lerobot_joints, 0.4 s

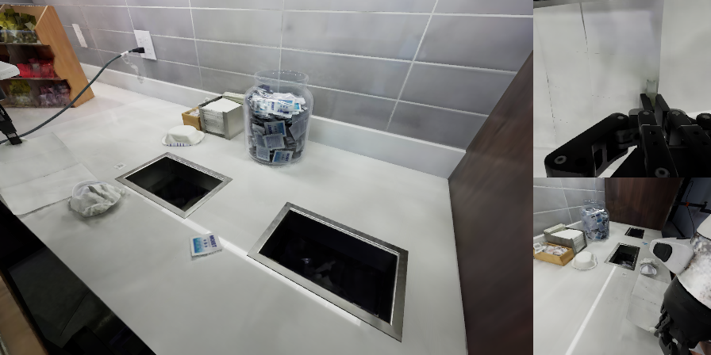R joints 12 -6 36 -145 10 141 42, 298 346 91, -4 6 -100, 6 100 5, 9. Camera 236 -565 400, 67 43 -61, 56 -83 3
{"j1.pos": 12.3, "j2.pos": -6.2, "j3.pos": 35.9, "j4.pos": -145.3, "j5.pos": 10.4, "j6.pos": 141.5, "j7.pos": 42.5, "grip.pos": 10}

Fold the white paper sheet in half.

{"j1.pos": 18.9, "j2.pos": -27.4, "j3.pos": 19.8, "j4.pos": -159.0, "j5.pos": 35.5, "j6.pos": 140.9, "j7.pos": 13.5, "grip.pos": 0}
